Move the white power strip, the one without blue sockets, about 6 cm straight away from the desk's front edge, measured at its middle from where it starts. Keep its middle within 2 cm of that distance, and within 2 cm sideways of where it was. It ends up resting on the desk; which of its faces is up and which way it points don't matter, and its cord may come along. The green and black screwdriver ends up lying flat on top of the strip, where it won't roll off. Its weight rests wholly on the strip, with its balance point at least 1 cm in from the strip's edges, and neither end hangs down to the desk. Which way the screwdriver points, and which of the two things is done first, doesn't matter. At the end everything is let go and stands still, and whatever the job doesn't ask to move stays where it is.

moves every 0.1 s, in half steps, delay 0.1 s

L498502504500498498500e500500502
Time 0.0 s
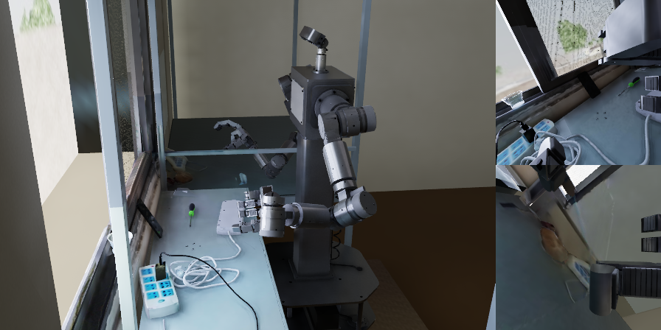C520 R468675813408537488525531408124e563674825 L490672604408537491490500600129e568659575

R500496500 L485506510502494496500e496502504
R500496500 L474512521507490491500e491504507
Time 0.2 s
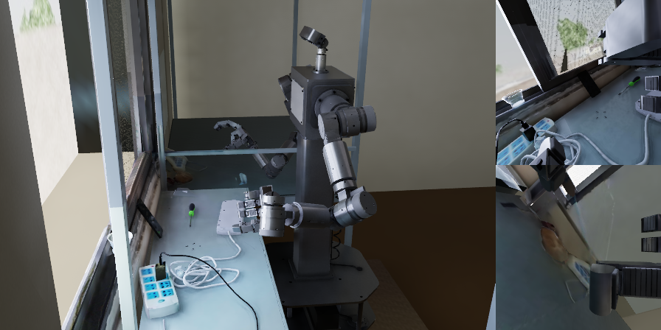C520 R468675813408537488525531408124e563674826 L489673605409539490488499599129e568659575

L462518534512486485500e489504513
L455520548514484483500e484506516
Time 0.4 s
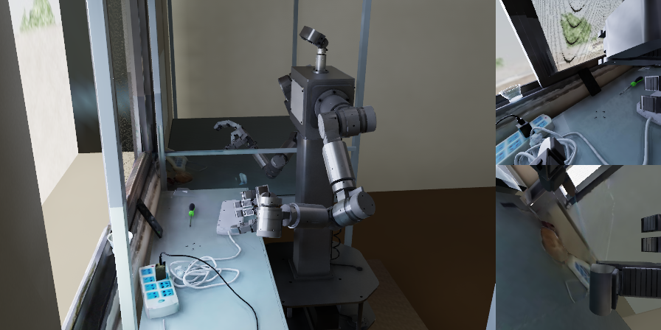C520 R468676813408537488525531408124e563674826 L485675608412545487483496598129e567659577

L452522557514480479500e484506518
L449524569517478474500e482506520
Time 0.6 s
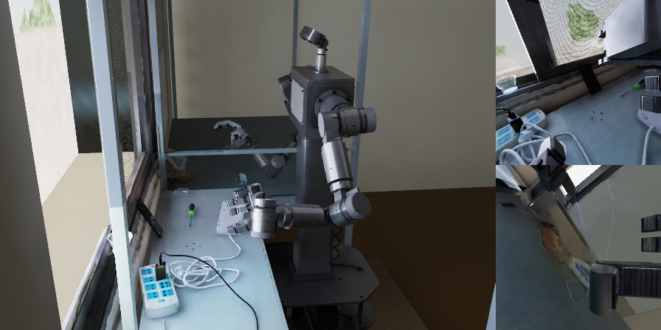C520 R468676813408537488525531408124e563674825 L480678614417554483475492596129e565660578

L449524581519478470500e477506524
L454522590521478468500e477504524
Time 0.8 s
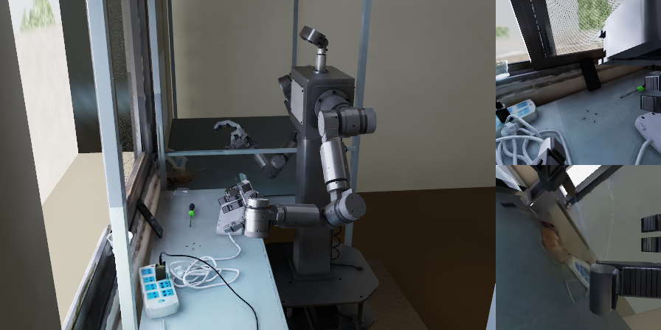C520 R468676813408537488525531408124e563674825 L474681626429568480463488592129e562661581

L460520598522478466500e477504524
L469518607522478464500e475502526
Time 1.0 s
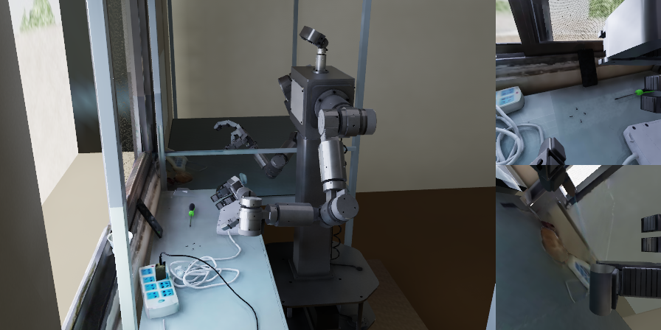C520 R468676813408537488525531408124e563674825 L471683634438576480455487588129e561661583

L476514610520480464500e475500524
L484512611520482464500e472498521
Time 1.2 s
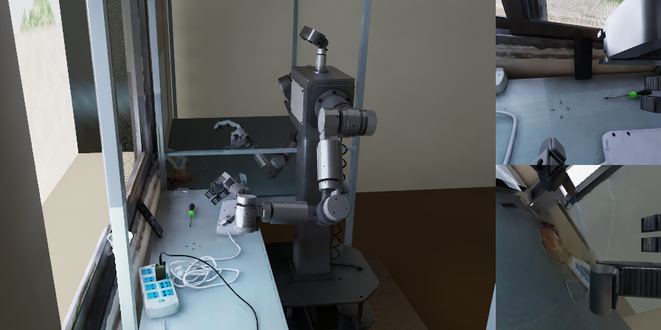C520 R468676813408537488525530408124e563674825 L469685646453586483446487583129e558661586

L494508612520484466500e474496521
L503504609518486466500e474496519
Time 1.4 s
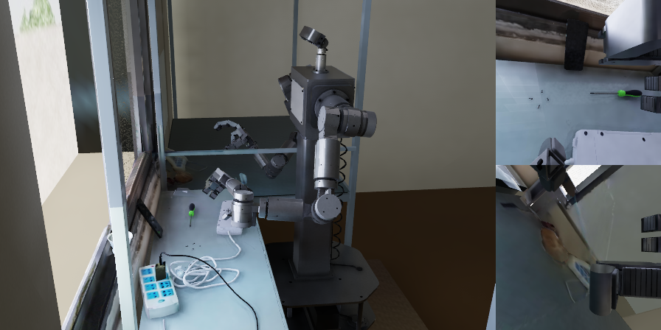C520 R468676813408537488525530408124e563674825 L469686661470595489438490578129e555661589

L508500599515488467500e474494517
L513500590513490471500e476494514
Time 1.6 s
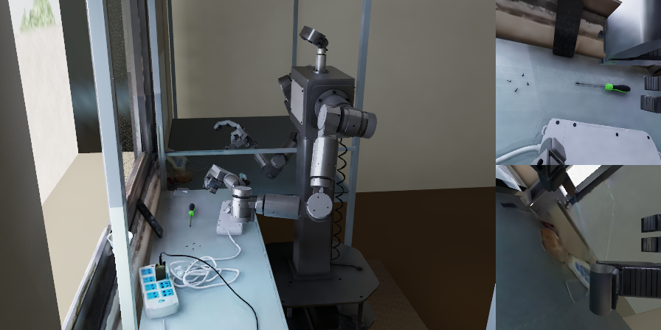C520 R468676813408537488525530408124e563674825 L470686669480598493434492575129e553660590

L516500580511490475500e481494512
L515498568508492481500e483494510
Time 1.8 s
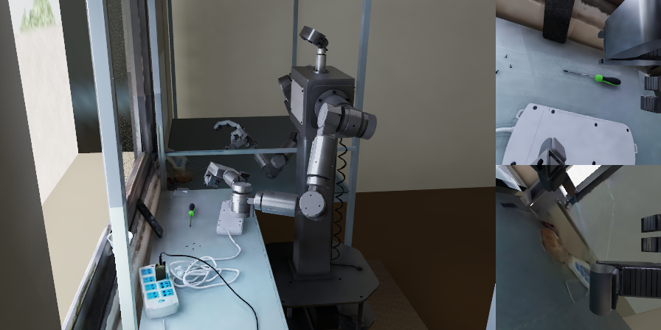C520 R468676813408537488525530408124e563674825 L472685680493600498430497571129e550659592

L515498554506494484500e485494507
L510500537505496488500e489496505
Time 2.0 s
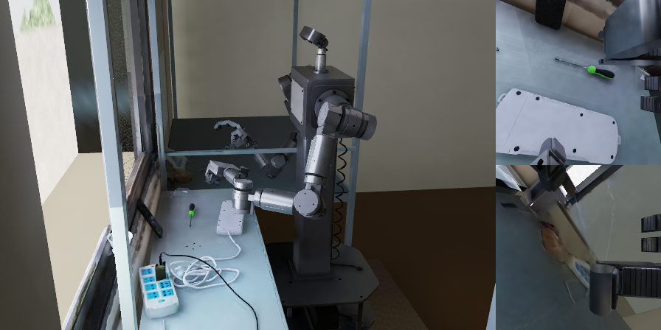C520 R468676813408537488525530408124e563674825 L474685684499600500429499570129e549659592

L506500521e496498504
L501502506e498500500
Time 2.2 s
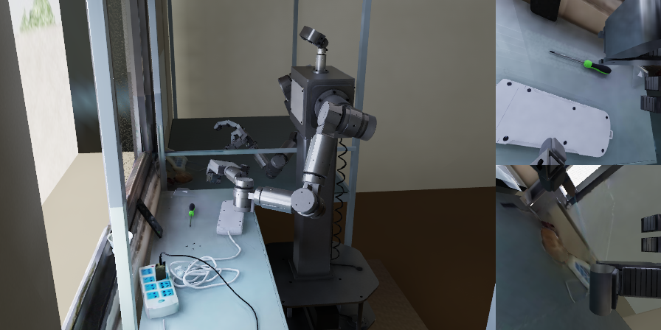C520 R468676813408537488525530408124e563674825 L474685687501600501428500570129e548659593

hold
hold
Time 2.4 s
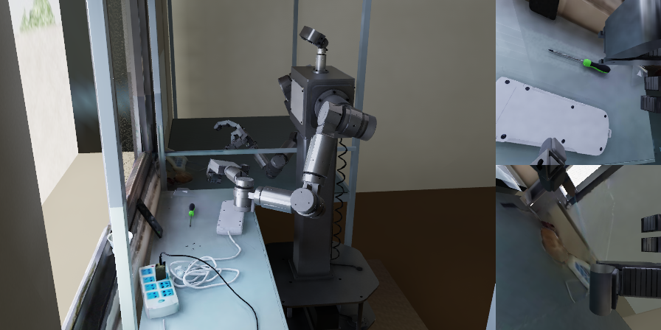C520 R468676813408537488525530408124e563674825 L474685687500600501428500570129e548659593

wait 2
L483500506500494502500e499504510
L441498524505480509500e496514542
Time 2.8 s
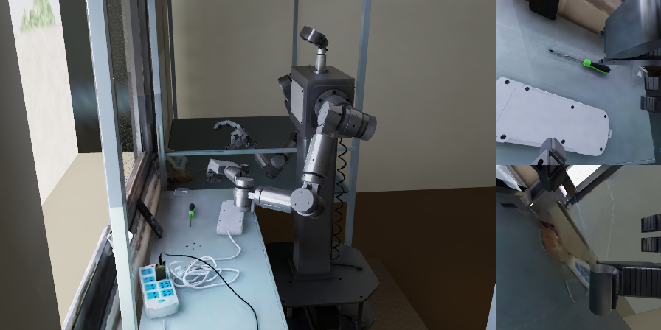C520 R468676813408537488525530408124e563674825 L470685688498600501425497567129e548660596

L398500538509464515500e496524578
L379508542507454515500e497526608
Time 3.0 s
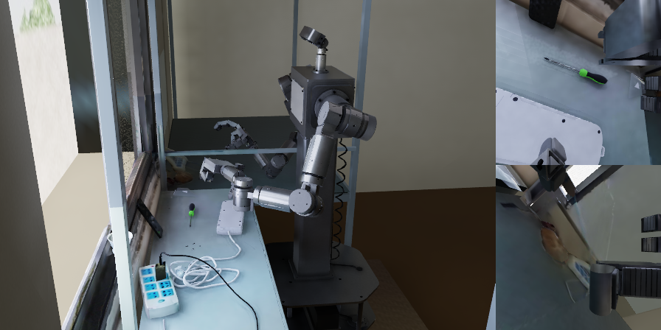C520 R468676813408537488525530408124e563674825 L461685691493600503419492558129e547661603

L383520538501448510500e499520627
L408532535496450502500e503508629
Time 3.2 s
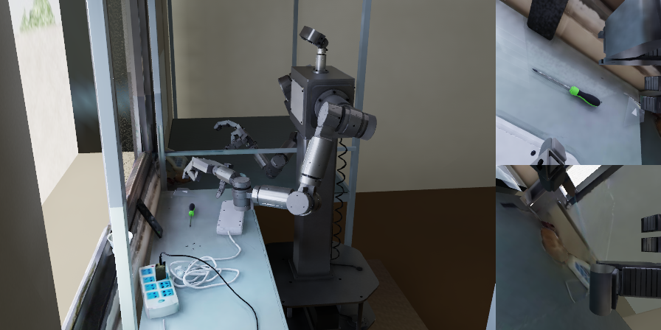C520 R468676813408537488525530408124e563674825 L448687695487599501409488541129e547664615

L441540530490458495500e506498617
L469538525491468493500e506492593
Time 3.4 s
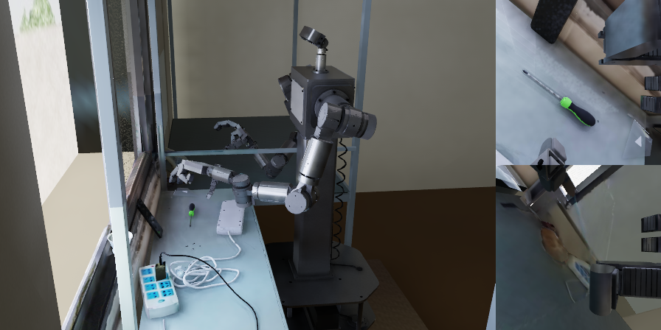C520 R468676813408537488525530408124e563674825 L440692698489599495404491525129e548664628

L488526517495482493500e506492557
L499510508498494496500e502496522
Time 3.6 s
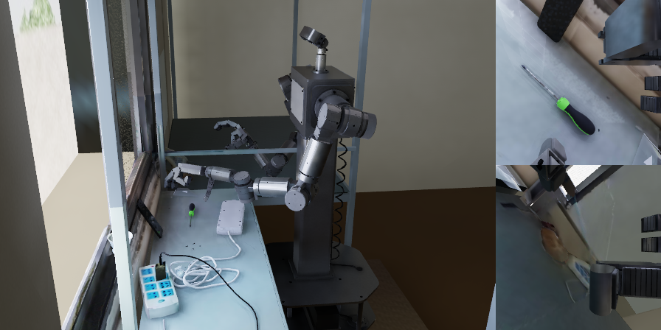C520 R468676813408537488525530408124e563674825 L439695700492599493402493518129e548663634

hold
hold
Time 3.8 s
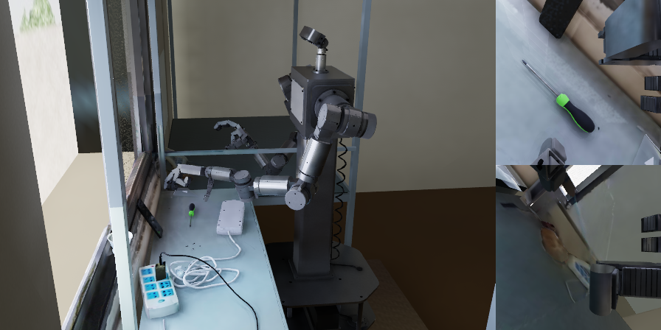C520 R468676813408537488525530408124e563674825 L439695700492599492402494518129e548663636

hold
hold
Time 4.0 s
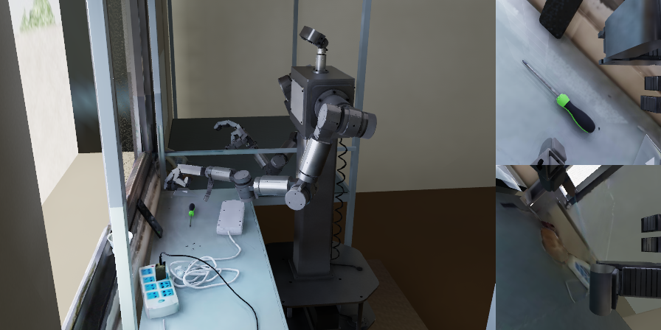C520 R468676813408537488525530408124e563674825 L439695700492599491402494518129e549663637

L500512502500500500460
L500524502500500500460
L502518504502500498464
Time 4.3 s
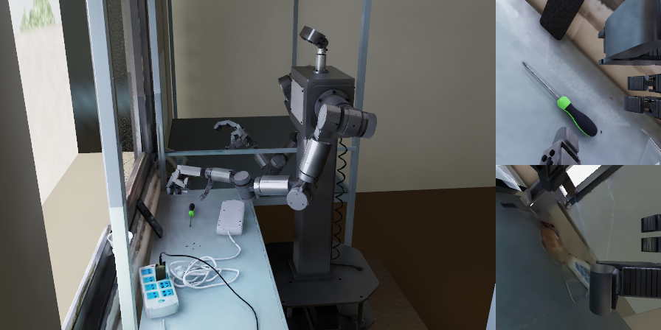C520 R468676813408537488525530408124e563674825 L439698699491599490402493518087e550663639

L502518504502500498461
L500524502502500500506
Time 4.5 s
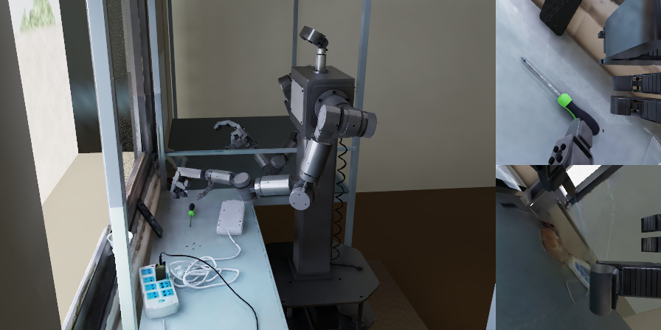C520 R468676813408537488525530408124e563674825 L438699699492599490402493518046e551662642

L502518502
L502518502
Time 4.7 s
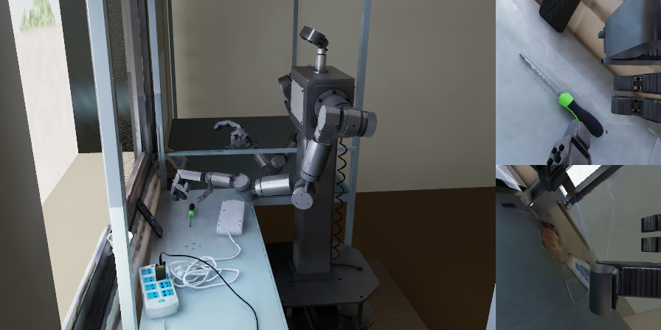C520 R468676813408537488525530408124e563674825 L439702700492599491402493517046e551662645

L500524502
L500516504
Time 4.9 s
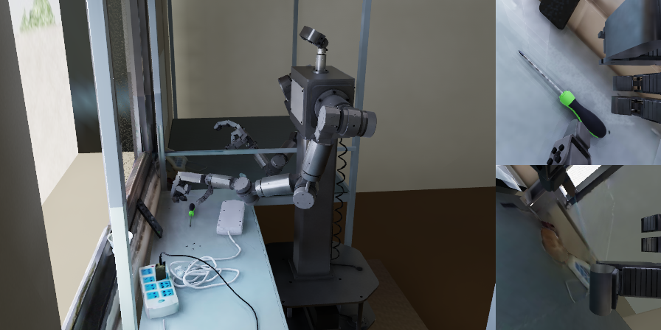C520 R468676813408537488525530408124e563674825 L439705700492599491402493517046e551661647

L500516502
L500524500
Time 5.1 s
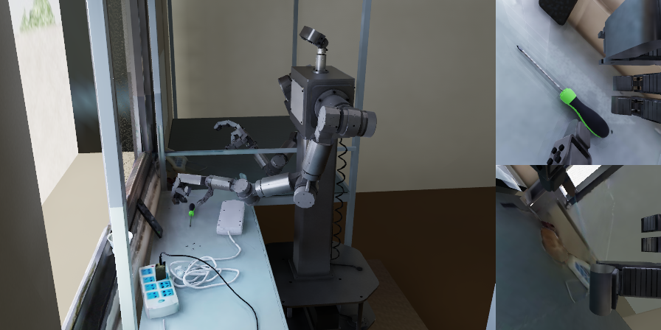C520 R468676813408537488525530408124e563674825 L438706700492599491402493517046e551660648

L502526502
L502524502
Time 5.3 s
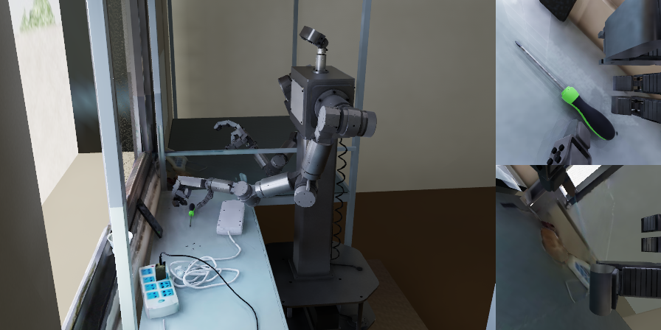C520 R468676813408537488525530408124e563674825 L439710700492599491402493517046e551659650

L500516502500500498495
L500510502500500498495
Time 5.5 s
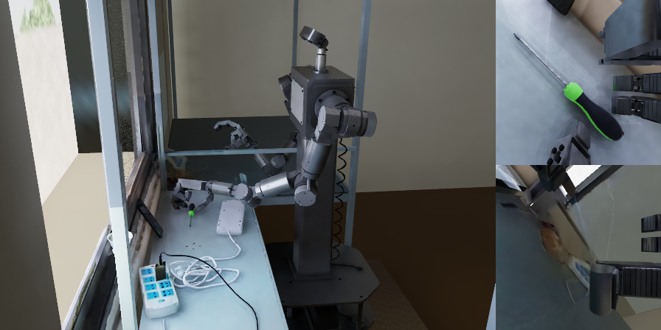C520 R468676813408537488525530408124e563674825 L439712700493599491402494518045e550659650

L500508500500500500492
L500506500500500500494
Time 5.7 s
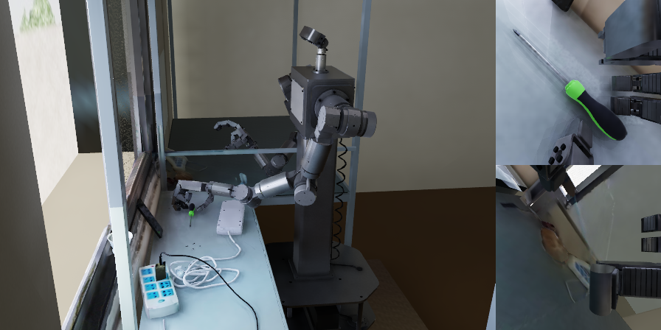C520 R468676813408537488525530408124e563674825 L439712700492599491402494518035e550659651

L500506500500500500496
L500506500500500500495
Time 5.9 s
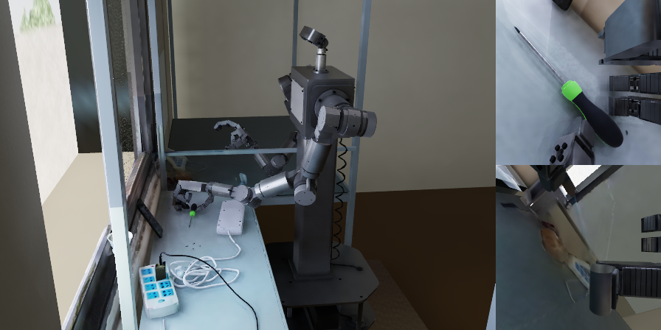C520 R468676813408537488525530408124e563674825 L439713700492599491402494518030e550659651

L500506500500500500495
L500506500500500500494
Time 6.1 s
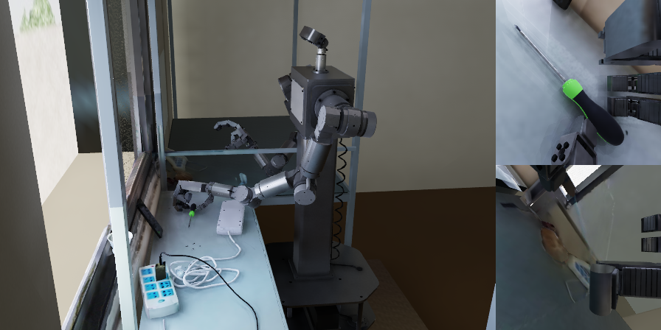C520 R468676813408537488525530408124e563674825 L439713700492599491402494518027e549658651

L500504500502500500492
L500502500500500500493
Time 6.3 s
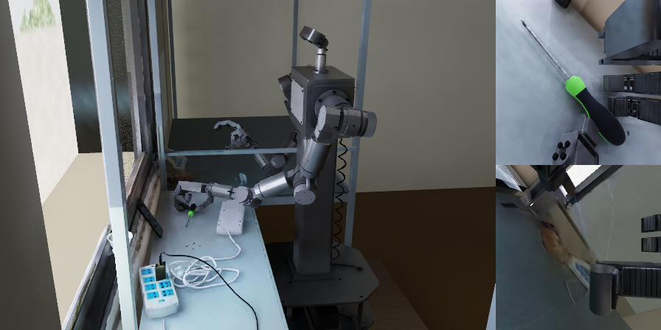C520 R468676813408537488525530408124e563674825 L439713700492599492402493518020e549658651

hold
hold
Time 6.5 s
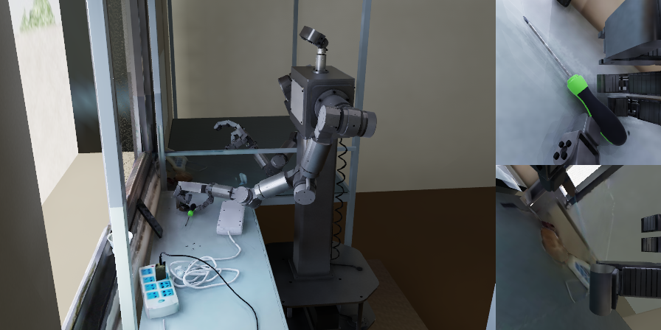C520 R468676813408537488525530408124e563674825 L439714700492599492402494517017e549658651

hold
hold
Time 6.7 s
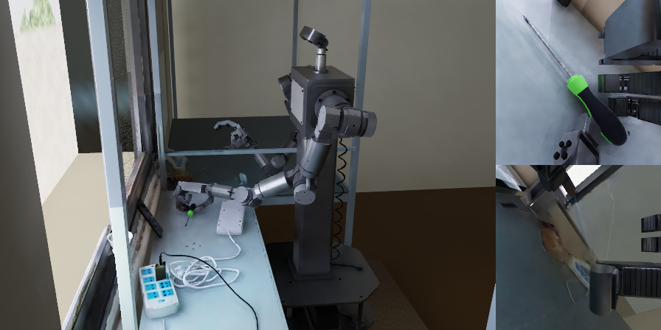C520 R468676813408537488525530408124e563674825 L439713700493599492402494517017e549658651

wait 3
L500490500
L500480502
L500474500
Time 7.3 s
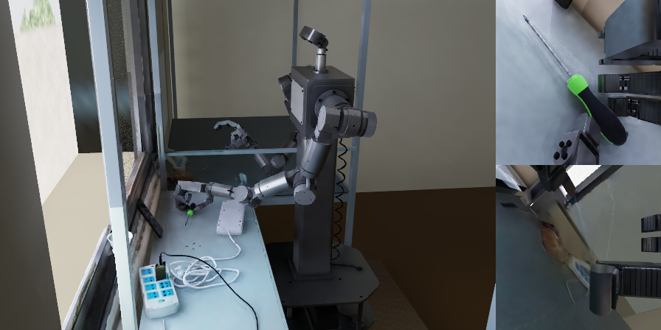C520 R468676813408537488525530408124e563674825 L438711700493599492402494517017e550659651

L500472500
L500474500
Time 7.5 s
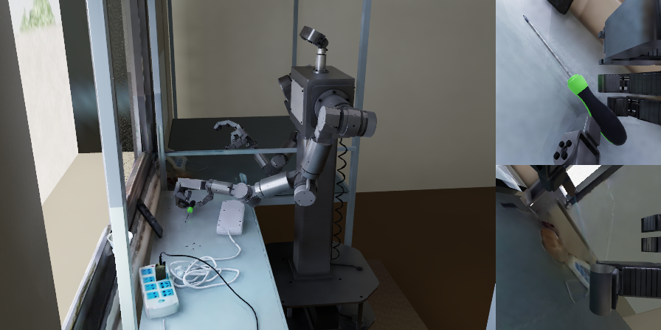C520 R468676813408537488525530408124e563674825 L439708700493599492402494517017e551660649

L500474500
L500478498
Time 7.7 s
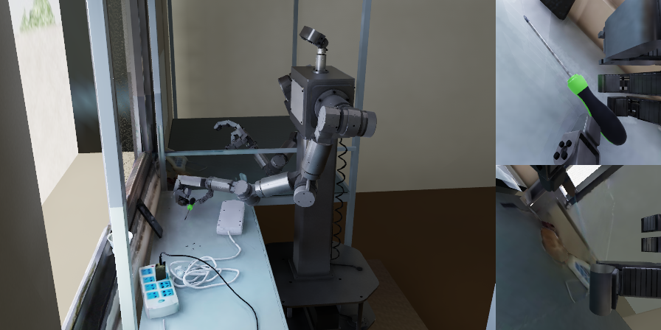C520 R468676813408537488525530408124e563674825 L439705700493599492402494517017e551661647

L500476498
L500474500
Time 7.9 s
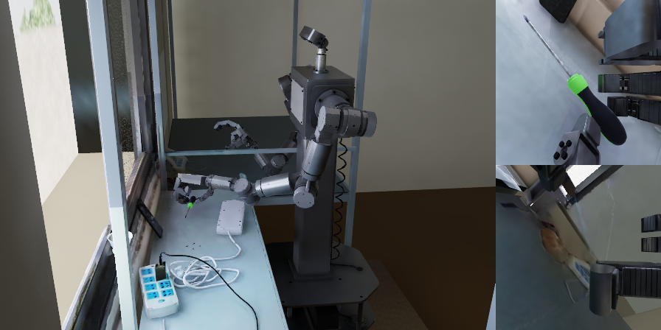C520 R468676813408537488525530408124e563674825 L439704700493599492402495517017e551661646

L498472500
L498472498
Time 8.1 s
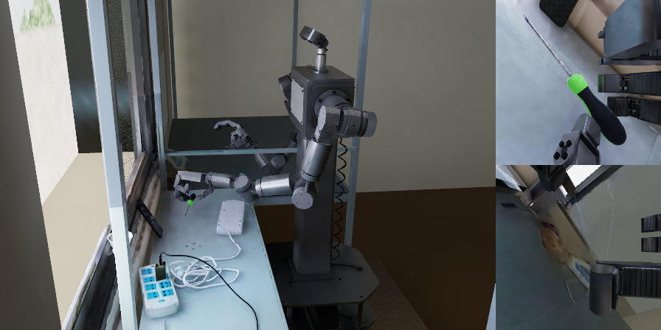C520 R468676813408537488525530408124e563674825 L439701701493599492402495517017e551662643

L498472498
L498476498
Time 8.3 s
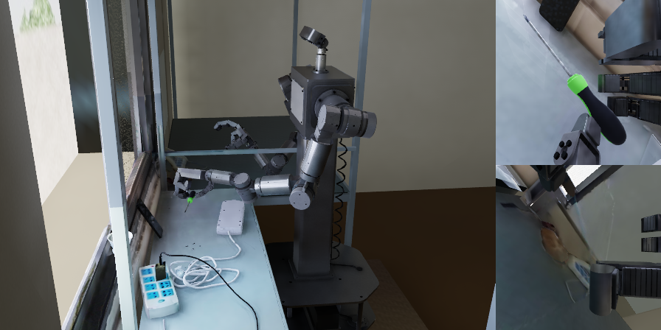C520 R468676813408537488525530408124e563674825 L439698701494600493402495517017e550662640

L498488498
hold
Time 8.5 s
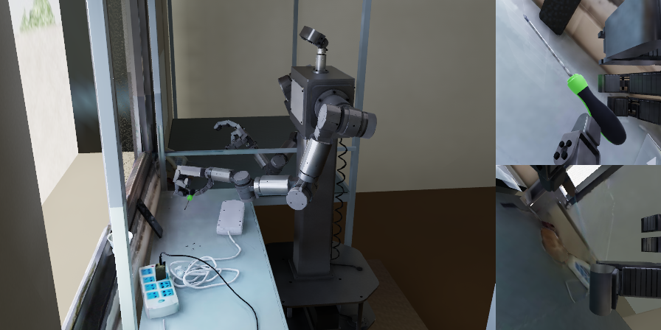C520 R468676813408537488525530408124e563674825 L439696700493599492402495517017e549663638

hold
hold
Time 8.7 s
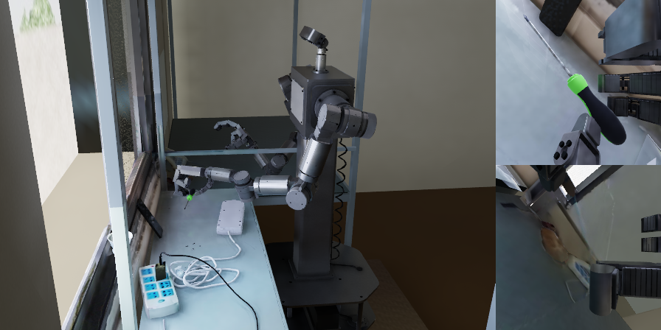C520 R468676813408537488525530408124e563674825 L439696700493599492402494517017e549663638

L510502501e512504503
L534506502504500500500e538516504
L564510499e570526503
